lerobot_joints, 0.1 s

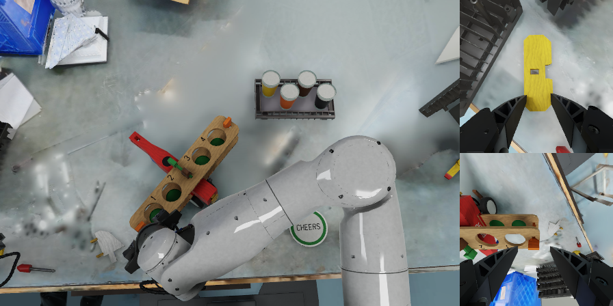R joints 12 -88 -10 -118 -29 -13 66, 253 189 190, 34 37 -86, -75 66 0, 59. L joints -85 -21 141 -91 -139 22 9, 242 620 15, 20 17 -97, 64 -76 0, 50. Camera 120 6 1026, 34 -2 -94, -5 -100 0
{"right_j1.pos": 12.1, "right_j2.pos": -88.4, "right_j3.pos": -10.1, "right_j4.pos": -118.4, "right_j5.pos": -28.8, "right_j6.pos": -12.7, "right_j7.pos": 66.2, "right_grip.pos": 66, "left_j1.pos": -85.0, "left_j2.pos": -20.6, "left_j3.pos": 140.9, "left_j4.pos": -91.0, "left_j5.pos": -139.1, "left_j6.pos": 21.6, "left_j7.pos": 9.5, "left_grip.pos": 55}

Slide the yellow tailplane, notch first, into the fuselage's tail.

{"right_j1.pos": 12.1, "right_j2.pos": -88.4, "right_j3.pos": -10.1, "right_j4.pos": -118.4, "right_j5.pos": -28.8, "right_j6.pos": -12.7, "right_j7.pos": 66.2, "right_grip.pos": 66, "left_j1.pos": -85.6, "left_j2.pos": -22.6, "left_j3.pos": 141.4, "left_j4.pos": -91.9, "left_j5.pos": -140.0, "left_j6.pos": 22.1, "left_j7.pos": 8.9, "left_grip.pos": 8}
